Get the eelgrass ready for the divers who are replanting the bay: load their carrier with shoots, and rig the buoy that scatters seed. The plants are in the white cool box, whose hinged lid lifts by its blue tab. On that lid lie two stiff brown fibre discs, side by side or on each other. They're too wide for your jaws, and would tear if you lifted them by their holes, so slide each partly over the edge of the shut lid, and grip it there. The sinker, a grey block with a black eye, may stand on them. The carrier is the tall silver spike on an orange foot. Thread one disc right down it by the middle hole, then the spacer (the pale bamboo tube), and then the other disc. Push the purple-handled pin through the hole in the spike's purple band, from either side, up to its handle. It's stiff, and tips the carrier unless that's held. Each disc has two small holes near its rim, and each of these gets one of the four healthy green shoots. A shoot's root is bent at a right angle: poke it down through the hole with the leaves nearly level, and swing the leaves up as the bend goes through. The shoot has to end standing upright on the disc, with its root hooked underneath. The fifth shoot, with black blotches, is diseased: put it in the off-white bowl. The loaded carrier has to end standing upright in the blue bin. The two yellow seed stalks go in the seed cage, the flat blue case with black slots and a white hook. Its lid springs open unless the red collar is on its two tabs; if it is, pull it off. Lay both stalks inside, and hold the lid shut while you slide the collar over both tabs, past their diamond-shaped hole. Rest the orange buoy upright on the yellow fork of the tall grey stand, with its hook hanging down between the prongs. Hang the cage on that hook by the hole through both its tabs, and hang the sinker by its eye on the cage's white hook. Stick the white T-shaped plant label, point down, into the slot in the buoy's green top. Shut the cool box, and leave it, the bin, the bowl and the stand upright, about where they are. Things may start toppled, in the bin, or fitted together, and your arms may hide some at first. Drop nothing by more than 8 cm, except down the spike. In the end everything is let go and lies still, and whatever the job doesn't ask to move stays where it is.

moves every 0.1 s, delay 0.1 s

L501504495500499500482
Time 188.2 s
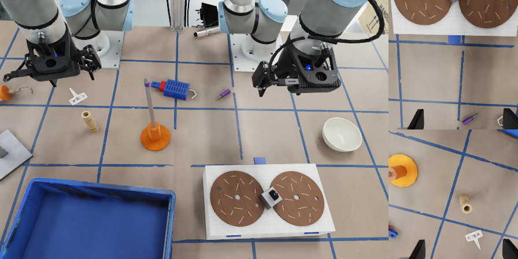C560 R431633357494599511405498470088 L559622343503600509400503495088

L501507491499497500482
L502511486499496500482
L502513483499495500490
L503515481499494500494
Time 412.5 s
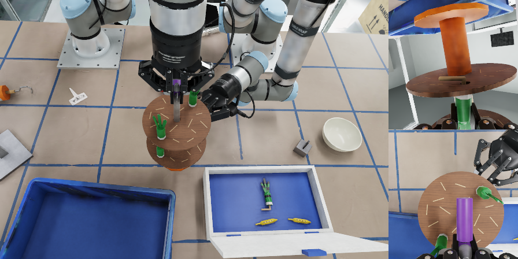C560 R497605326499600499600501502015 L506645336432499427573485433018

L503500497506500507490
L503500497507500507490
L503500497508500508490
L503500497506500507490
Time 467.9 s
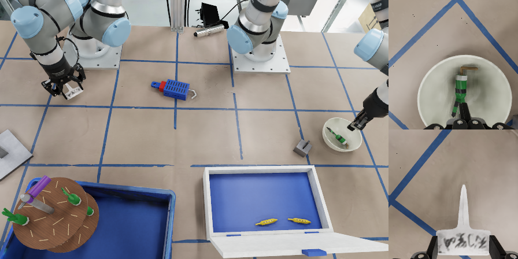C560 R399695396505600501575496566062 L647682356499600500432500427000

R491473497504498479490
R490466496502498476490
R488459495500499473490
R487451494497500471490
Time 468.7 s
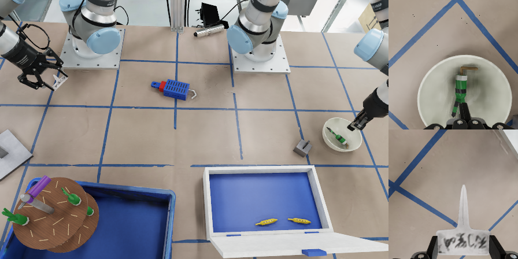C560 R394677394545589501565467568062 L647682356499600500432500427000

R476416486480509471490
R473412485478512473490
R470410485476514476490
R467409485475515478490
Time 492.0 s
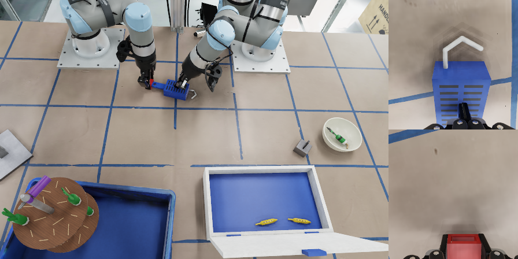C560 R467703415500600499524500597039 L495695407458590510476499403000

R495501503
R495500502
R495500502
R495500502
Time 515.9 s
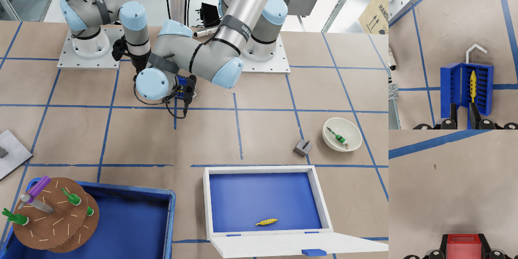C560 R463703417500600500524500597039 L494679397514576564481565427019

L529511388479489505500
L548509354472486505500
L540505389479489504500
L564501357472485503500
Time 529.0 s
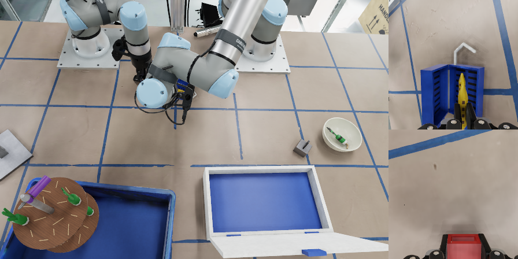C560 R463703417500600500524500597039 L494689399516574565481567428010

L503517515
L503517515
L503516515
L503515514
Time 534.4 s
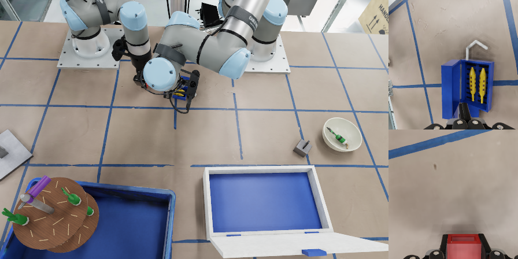C560 R463703417500600500524500597039 L494679400508580560479560423000

L506508525477492523500
L507508529475493524500
L507507532474493524500
L508507534474494523500
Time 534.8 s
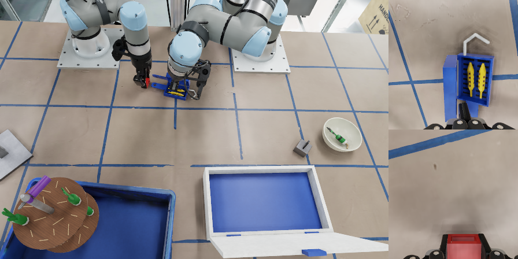C560 R463703417500600500524500597039 L495680406488589544475540412000

L507506535474495522500
L507506534476496520500
L506505531479497518500
L506505527482497515500
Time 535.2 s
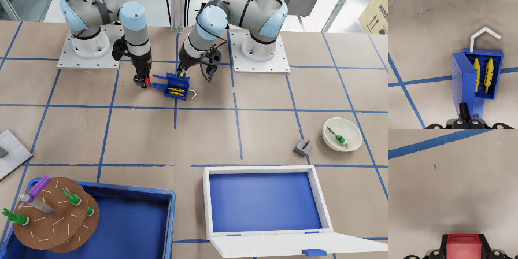C560 R463703417500600500524500597039 L497682414469592523474516405000

L504504521487498511500
L503503514492499507500
L502502509495500504500
L501502505498500502500
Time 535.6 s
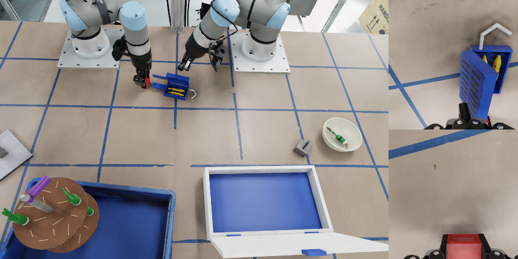C560 R463703417500600500524500597039 L498682419459591511475501403000

L501501503
L500501502
hold
hold
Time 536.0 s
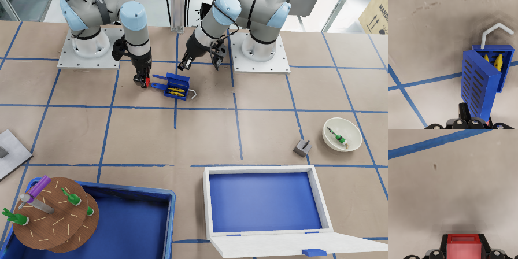C560 R463703417500600500524500597039 L498682420458590510475500403000

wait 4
L500506499
L500511496
L499514494
L499517491
L498514487
L497511484
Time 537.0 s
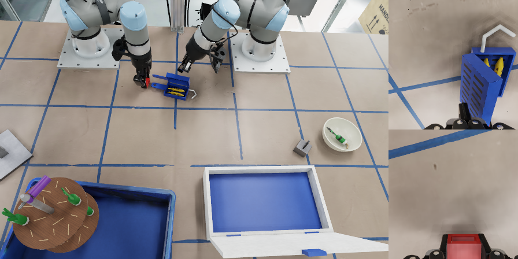C560 R463703417500600500524500597039 L498686419458590510475500403000

L497507486
L496505485
L497504485
L497504486
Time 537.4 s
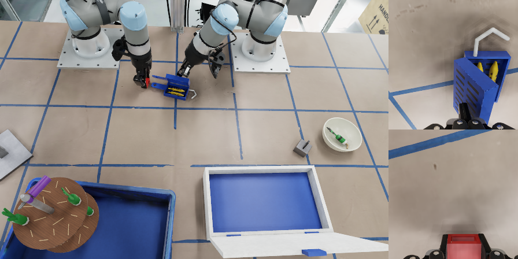C560 R463703417500600500524500597039 L497688416458590511475500403000

L497504486
L497505486
L497505487
L498504489
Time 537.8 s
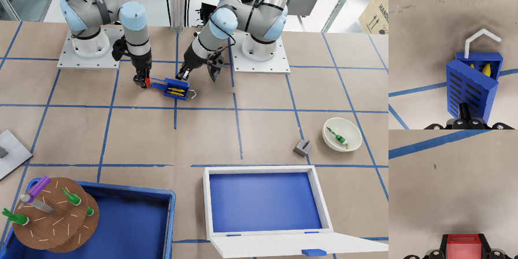C560 R463703417500600500524500597039 L497689413458590511475500403000

L498505490
L499505491
L499505491
L499505492
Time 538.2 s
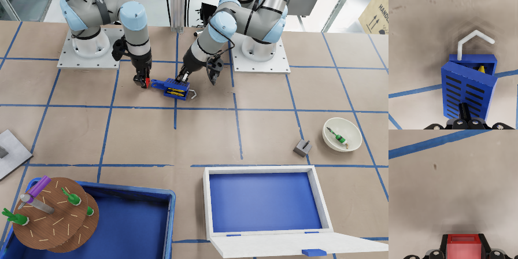C560 R463703417500600500524500597039 L496691411458590511475500403000

L499504492
L499504493
L499504494
L499503495
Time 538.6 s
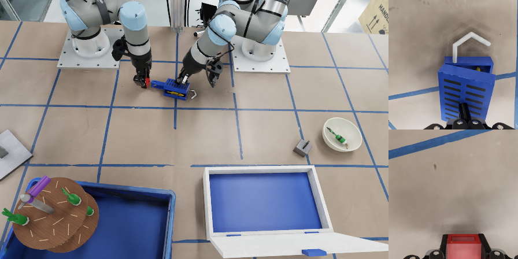C560 R463703417500600500524500597039 L496692409458590511475500403000

L499503495
L499503496
L499503496
L499503496
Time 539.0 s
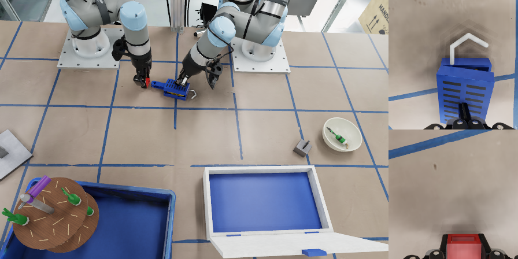C560 R463703417500600500524500597039 L495693409458590511475500403000

L500503496
L500502496
L500502496
L500502496
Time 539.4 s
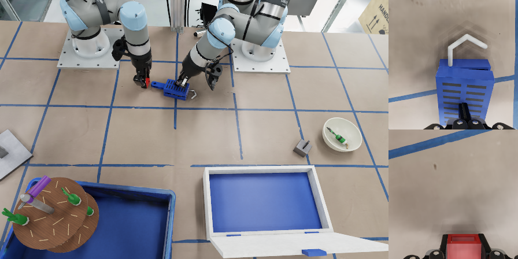C560 R463703417500600500524500597039 L495694408458590511475500403000

L500502497
L500502497
L500503497
L500503497
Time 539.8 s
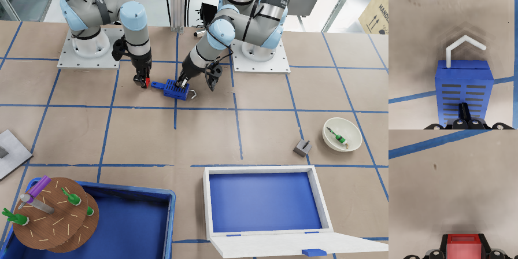C560 R463703417500600500524500597039 L495694408458590511475500403000

L500502497
L500501498
hold
hold
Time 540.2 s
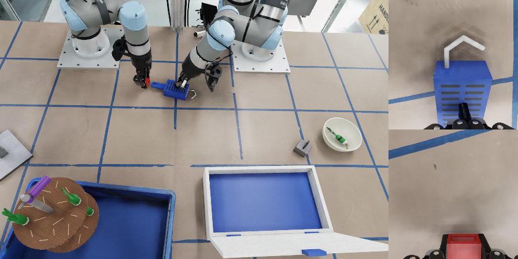C560 R463703417500600500524500597039 L495695407458590510475500403000

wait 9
R504500499
R507500498500500501490
R510500498
R511500497
R511500497
R510500497
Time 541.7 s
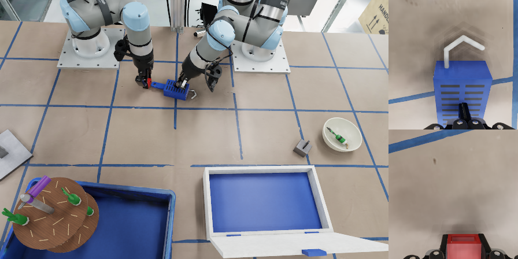C560 R465703416499600500524500597039 L495695407458590510475500403000

R510500497
R510500497
R510500497
R511500497
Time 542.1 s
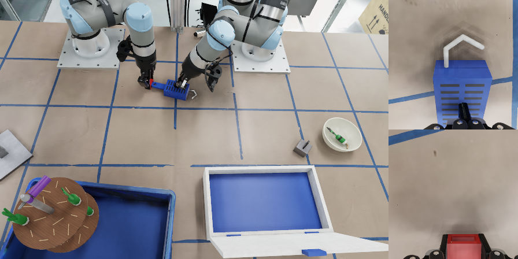C560 R467703415499600500524500597039 L495695407458590510475499403000

R512500497
R500500500
R500500500
hold
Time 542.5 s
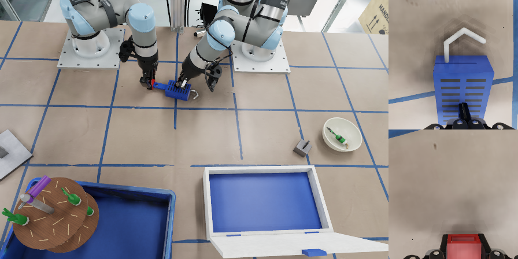C560 R469703415499600500524500597039 L495695407458590511475500403000

R498500501 L501501498
L501502498
L501502498
L501501498
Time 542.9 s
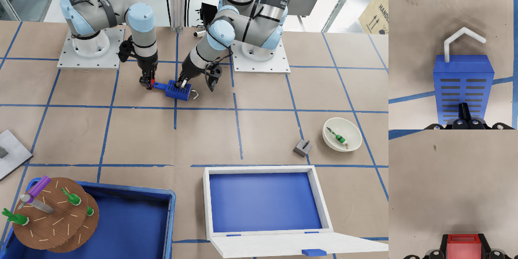C560 R468703415499600500524500597039 L495695407458590511475500403000

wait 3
R500500499
R499499499
R498499499
R498498499500499500490
R499498499
R501499499
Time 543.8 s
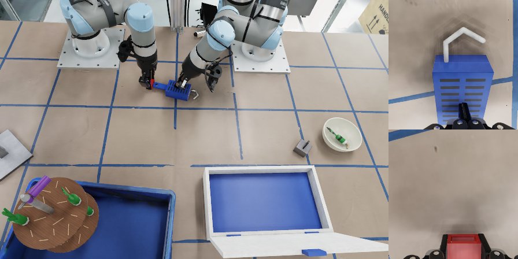C560 R468702415499600500524500597039 L495695407458590510475500403000

hold
R502500499
R503500499
R503500499
R504500499
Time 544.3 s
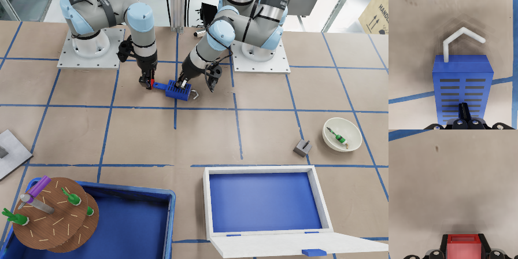C560 R468702415499600500524500597039 L495695407458590510475500403000

R504500499
R504500499
R503500499
R502500499
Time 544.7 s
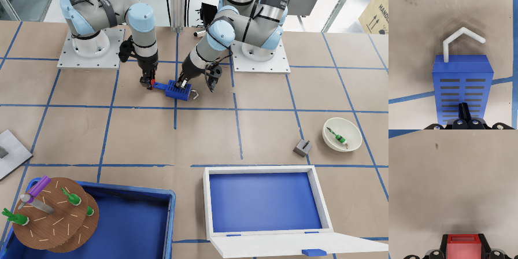C560 R469702415499600500523500597039 L495695407458590510475500403000

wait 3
R503499499
R504499499
R506500499
R506500499
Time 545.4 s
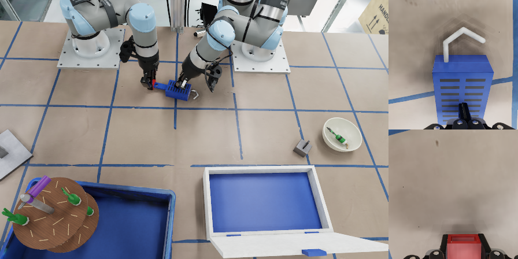C560 R470702414499600500524500597039 L495695407458590510475500403000

R507500499
R507500498
R509500498
R511500497
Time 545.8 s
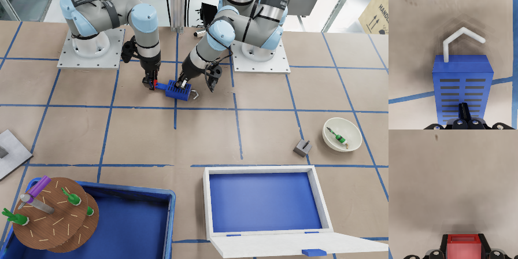C560 R471702414499600500524500597039 L495695407458590510475500403000

R512500497
R513500497
R512500497
R511500498
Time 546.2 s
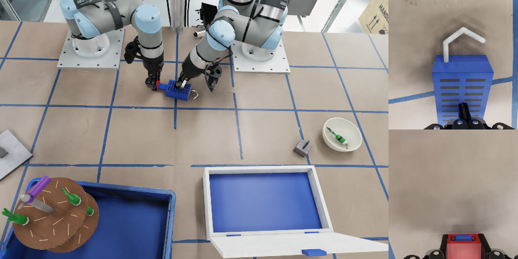C560 R474702413499600500524500597039 L495695407458590510475500403000

R510500498
R509500498
R508500498
R507500498
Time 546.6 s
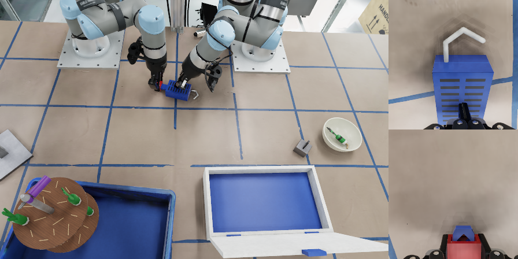C560 R477702413499600500524500597039 L495695407458590510475500403000

R507500499
R506500499
R506500499
R505500499
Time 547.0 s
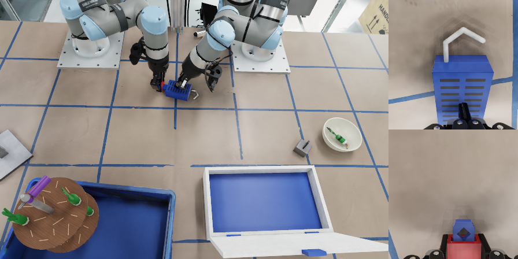C560 R478702412499600500524500597039 L495695407458590510475500403000

R504500499
R503500499
R503500499
R503500499
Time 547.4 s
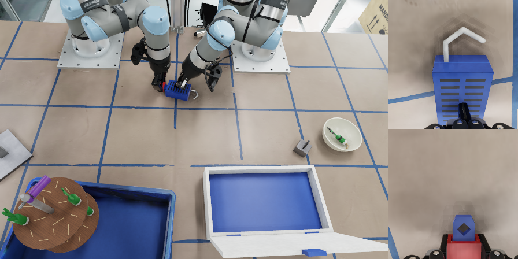C560 R480702412499600500524500597039 L495695407458590510475500403000

R504500500
R504500500
R504500500
R503500499
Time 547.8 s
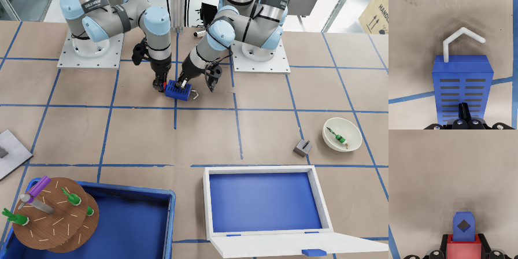C560 R481702412499600500524500597039 L495695407458590510475500403000

R503500499
R503500499
R503500499
R502500500
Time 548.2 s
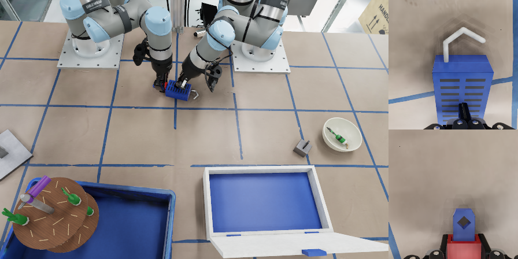C560 R481702412499600500524500597039 L495695407458590510475500403000

hold
hold
hold
hold
R500500500500500500517
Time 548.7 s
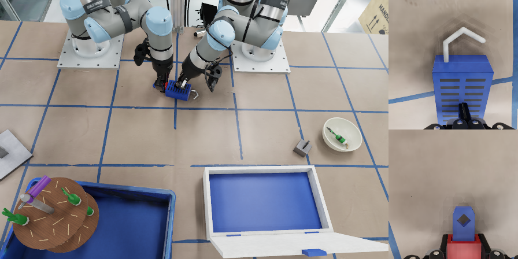C560 R482702411499600500524500597039 L495695407458590510475500403000

R500500500500500500517
R500500500500500500517
R500500500500500500517
R500500500500500500517
